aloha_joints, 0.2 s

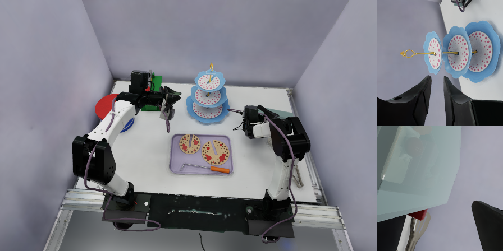R joints 11 117 55 24 51 -62, 441 -375 71, 64 -67 -38, 30 -24 92, 92. L joints -10 87 74 -24 59 104, 386 106 292, 26 -91 -31, -37 20 -91, 18. Camera -194 35 921, 56 3 -83, 6 -100 1
[-0.179, 1.514, 1.295, -0.419, 1.028, 1.822, 0.20, 0.194, 2.035, 0.953, 0.426, 0.893, -1.089, 0.99]

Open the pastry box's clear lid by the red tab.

[-0.179, 1.514, 1.295, -0.419, 1.028, 1.822, 0.20, 0.172, 1.941, 1.068, 0.121, 0.837, -1.019, 1.00]
